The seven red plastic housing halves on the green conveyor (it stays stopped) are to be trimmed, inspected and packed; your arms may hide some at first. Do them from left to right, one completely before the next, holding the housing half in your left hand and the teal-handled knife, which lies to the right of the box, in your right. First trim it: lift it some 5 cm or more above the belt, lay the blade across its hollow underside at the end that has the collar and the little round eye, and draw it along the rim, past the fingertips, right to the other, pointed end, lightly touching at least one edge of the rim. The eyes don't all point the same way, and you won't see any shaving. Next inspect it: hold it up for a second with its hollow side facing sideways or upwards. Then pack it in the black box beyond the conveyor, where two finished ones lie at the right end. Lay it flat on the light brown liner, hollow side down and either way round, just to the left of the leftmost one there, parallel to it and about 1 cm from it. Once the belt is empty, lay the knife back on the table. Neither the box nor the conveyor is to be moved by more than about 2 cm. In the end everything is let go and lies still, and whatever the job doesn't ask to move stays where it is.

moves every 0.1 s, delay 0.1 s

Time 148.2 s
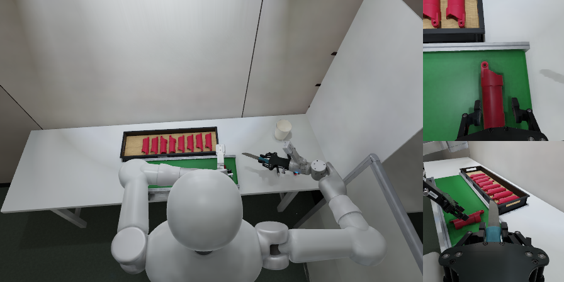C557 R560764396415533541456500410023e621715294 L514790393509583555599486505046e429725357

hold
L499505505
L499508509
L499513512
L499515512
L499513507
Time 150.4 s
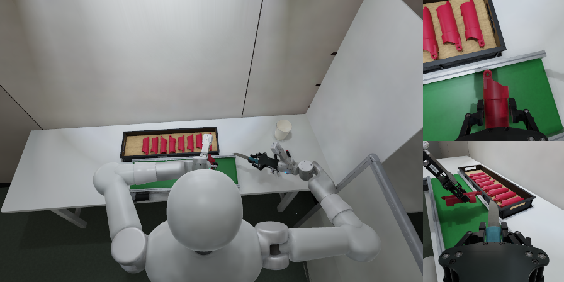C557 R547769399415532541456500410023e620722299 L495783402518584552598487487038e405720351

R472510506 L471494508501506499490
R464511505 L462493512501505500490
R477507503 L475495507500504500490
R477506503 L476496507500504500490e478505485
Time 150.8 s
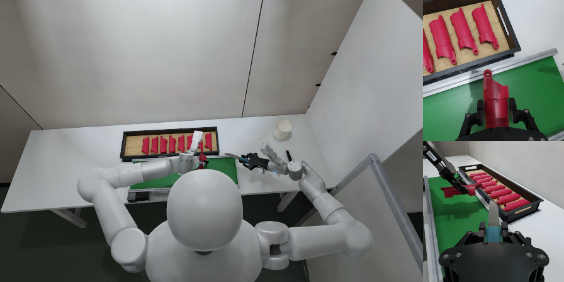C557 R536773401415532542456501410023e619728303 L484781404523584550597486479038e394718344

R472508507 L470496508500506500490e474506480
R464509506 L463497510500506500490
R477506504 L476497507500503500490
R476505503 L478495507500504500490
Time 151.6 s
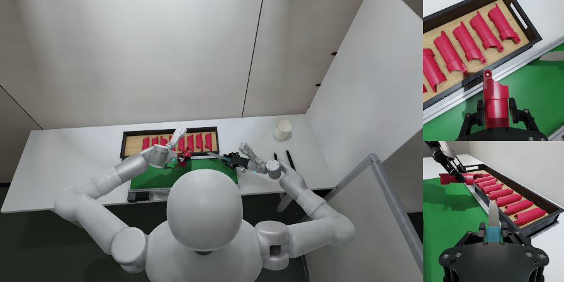C557 R514778405415532542457502410023e612740313 L463778408531584545591487462038e379718331

R471505507 L495496501500504500490
R463505506 L493494503500504500490
R478503504e488516509 L495495503
R478502504e487516509 L497496503
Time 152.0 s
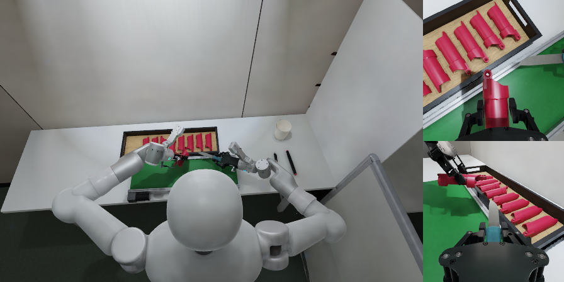C557 R502780407415532542457503410023e607746318 L462777408534584543589486456038e378718330

R471503508 L498498502
R464501507501500500490 L499498502
R478501505 L499498502
R481500503 L499498501
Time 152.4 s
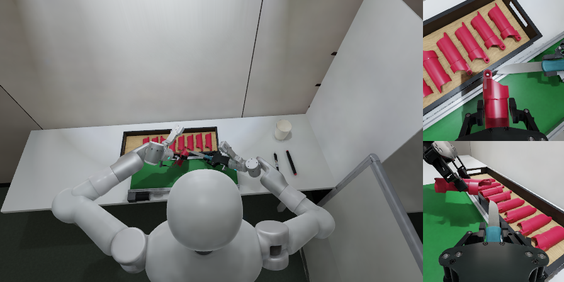C557 R491780409415532542456503410023e601751323 L462777409534584543589486456038e378718330

R481500505
R479498504
R484499504
R487499503
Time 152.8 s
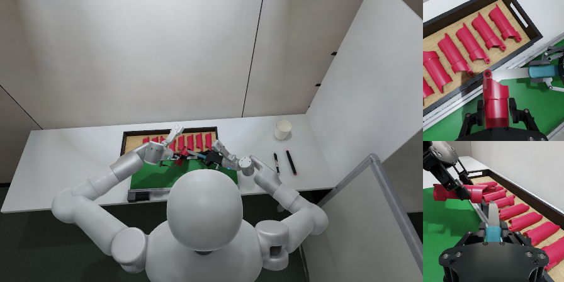C557 R484780411415532543456503410023e597754326 L462776409534584543589486457038e378718330

R491500502
R494499502
R494498501501500499490
R494496501
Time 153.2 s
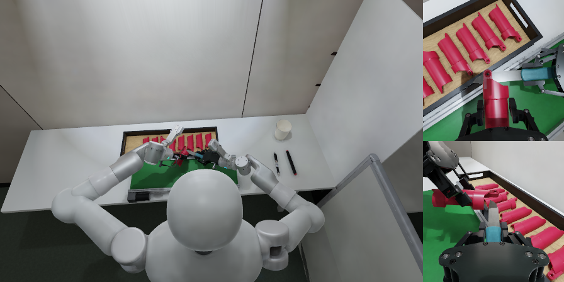C557 R481779412416533543456504410023e595755328 L462776409534584543589486457038e378718330

R493496501
R493495501
R495497501
R497499500
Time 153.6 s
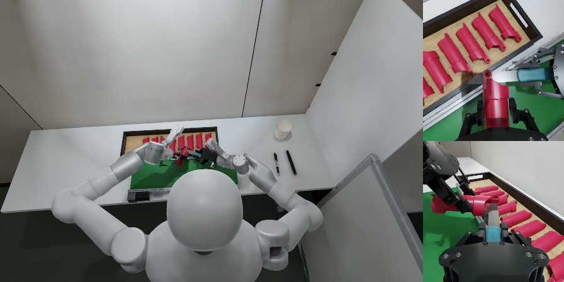C557 R479778412416533543456505410023e594755329 L462776409534584543589486457038e378718330

hold
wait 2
R499499499
R499498498499501500490
R499496498
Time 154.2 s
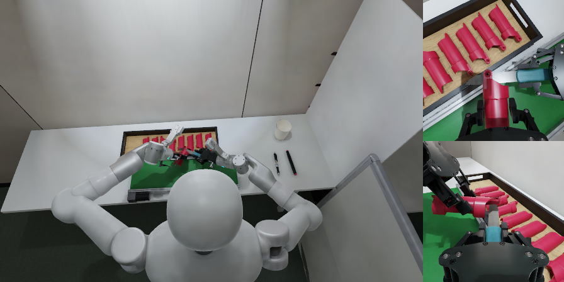C557 R478777411416533543456504410023e593755329 L462776409534584543589486457038e378718330

R499496499
R500497500
R501496500
R501495501
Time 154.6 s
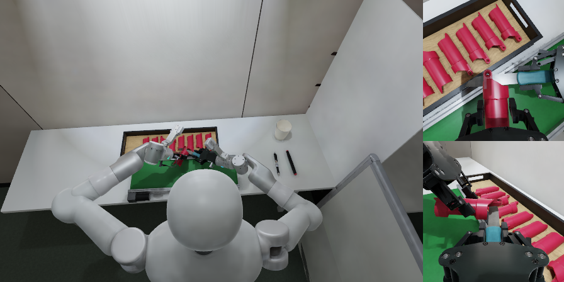C557 R478776411416533543456504410023e593755329 L462776409534584543589486457038e378718330

R501495501
R500495501
R500494501
R500493501
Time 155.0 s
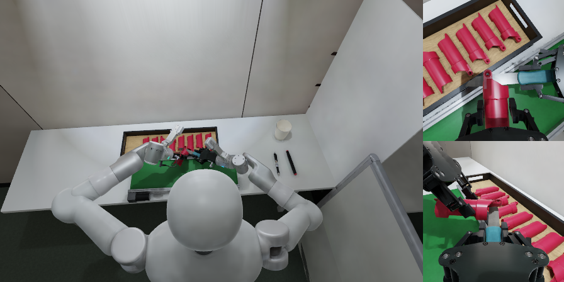C557 R478776411416534543455503411023e594754329 L462776409534584543589486457038e378718330

R500500500500500500490
hold
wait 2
R498499497
R497499494
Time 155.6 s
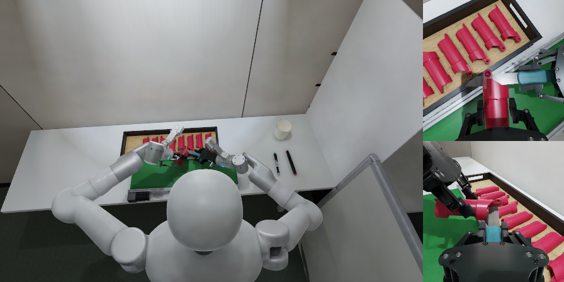C557 R478776411417534543455503411023e594754329 L462776409534584543589486456038e378718330

R493500488
R490500483
R487499477499499501490
R487499476498499501490
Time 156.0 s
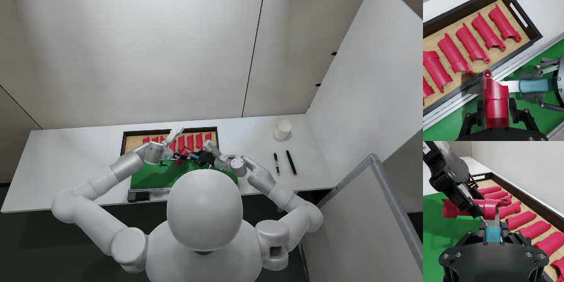C557 R476776406417534544454504411023e594756328 L462776409534584543589486457038e378718330

R486500475495499503490
R486499476493499504490
R487498478493500504490
R489497481493500504490
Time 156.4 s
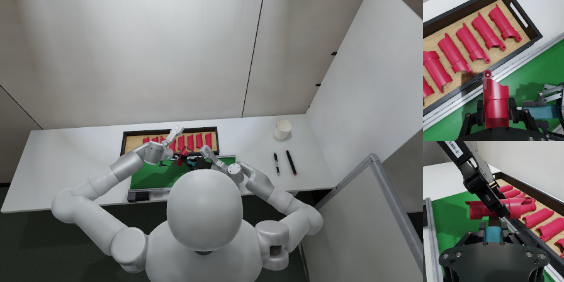C557 R471776397416534541454494411023e594758326 L462776409534584543589486457038e378718330

R492497486496499503490
R494496489497500502490
R493495489497500502490
R492495488498499502490
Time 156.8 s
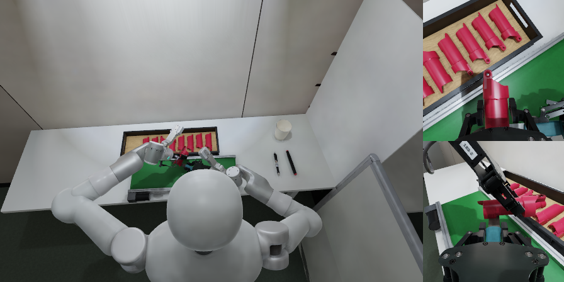C557 R469776392415534539455487412023e593759324 L462776409534584543589486457038e378718330

R494496490
R495496492499500501490
R495497492
R496497494
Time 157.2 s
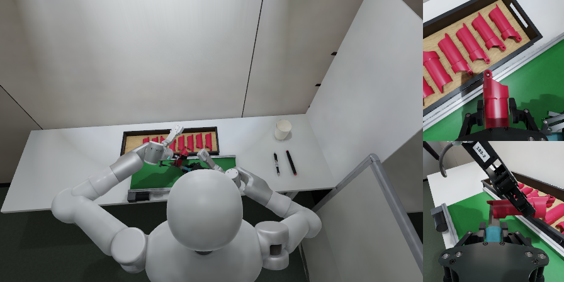C557 R467775388414534539454486412023e593760324 L462776409534584543589486457038e378718330

R496497494499499501490
R496497493
R497498495
R498499497
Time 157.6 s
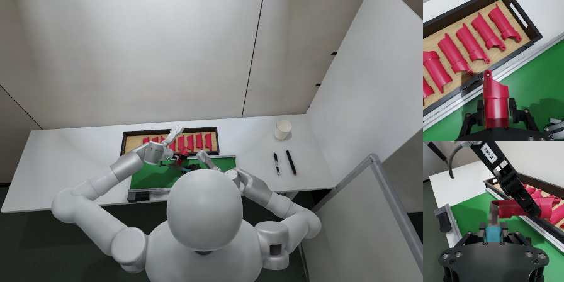C557 R466774387414534538455485412023e593761323 L462776409534584543589486457038e378718329

hold
hold
R505503494 L499495501499499496490
R510507490 L498491501498499492490
R521508499499502499490 L493490503497497489490
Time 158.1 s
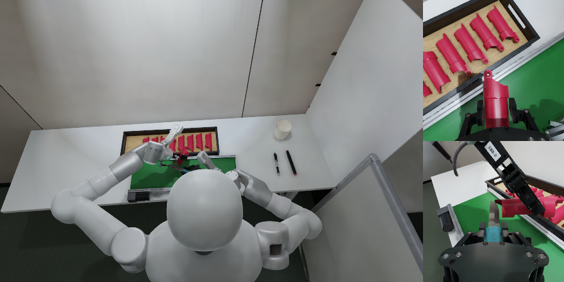C557 R468775385414533538455485412023e595760321 L462774409539582542588481457038e377718328

R530506509499503498490 L491491503496497488490
R529503513500503498490 L491493502496497489490
R528503517499505497490 L490494503496497489490
R529503521498507496490 L490494503496497488490
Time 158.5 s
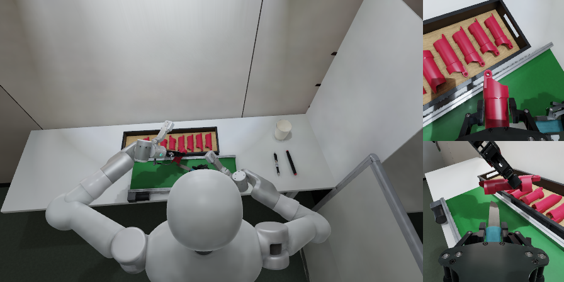C557 R479777389417536541451485414023e600756318 L460771409551576539585463461038e374719323

R531503524498508495490 L488494504496497489490
R519501516499505497490 L491496503497498493490
R519500518499504497490 L490496503497498492490
R524502523499505496490 L489494503496498489490
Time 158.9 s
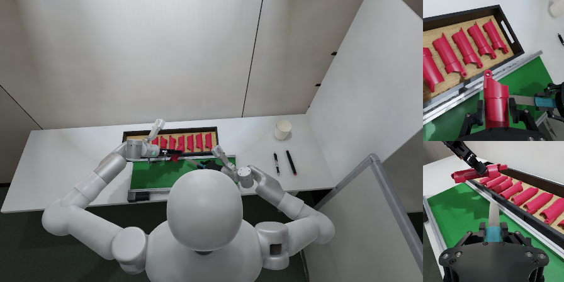C557 R487778397422542547443485419023e603753318 L457769410561570538579450465038e372720319

R528501527500506496490 L484495505495497489490
R526501526499506497490 L483494505495497487490
R526500528498506496490 L482494505495497486490
R523500525499505497490 L482496505496497489490
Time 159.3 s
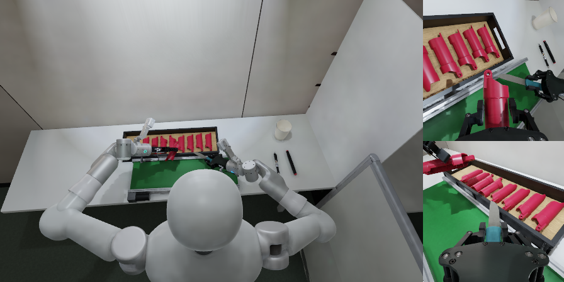C557 R498779408429547552436487424023e603751319 L450767412572560536569433472038e370721316

R522499525500504497490 L482495505496497488490
R524501527499505497490 L480494506495496486490
R520499524499504497490e496502505 L482497506495496490490
R519499523499504498490e495502506 L482495505495497488490
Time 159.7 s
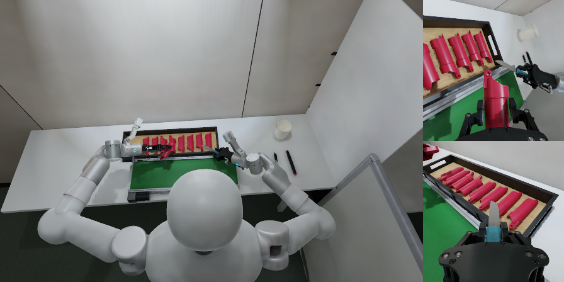C557 R506779418434551556431489428023e603750322 L444765413580549536558421479038e369722314

R522500526499505498490 L480491506495497484490
R517500520499504498490 L484497505496497490490
R516499521500503498490 L485496505496497489490
R520500525499504497490 L482491505494497483490
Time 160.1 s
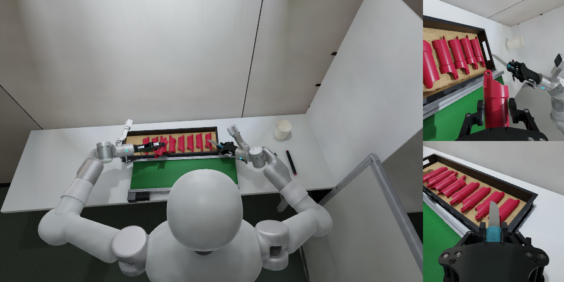C557 R512779427438552558427490432023e601750325 L437762415587534536541410485038e370724314

R523501528499505496490 L478493507493496482490
R519499526499505497490 L481492507493496482490
R518500524499505497490 L484491506493497482490
R517500523499505497490 L485491505494497482490
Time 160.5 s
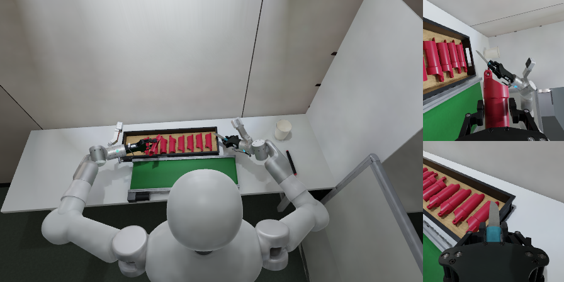C557 R520779438445556562422493438023e598748329 L429758417591513539516401495038e371727315

R515500521498504497490 L489490504494496482490
R513499518499504497490 L492491503494496484490
R509499512500503498490 L496495501496498490490
R507501509499502498490 L499497500497499493490
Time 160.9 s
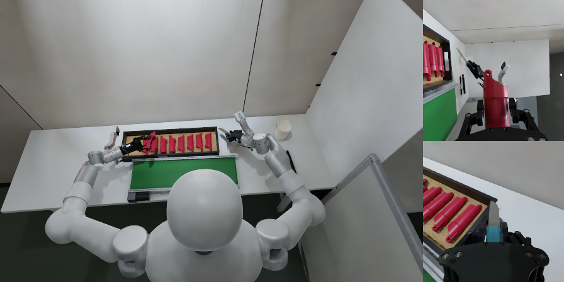C557 R525779445450558564419495442023e596747333 L425754418590496543494400502038e371730316

R507501509499503498490 L500495500498499493490
R507499508499503498490 L500497499498500494490e500496502
R505500506 L501497499498500495490e500495503
R505498506500502498490 L501497501
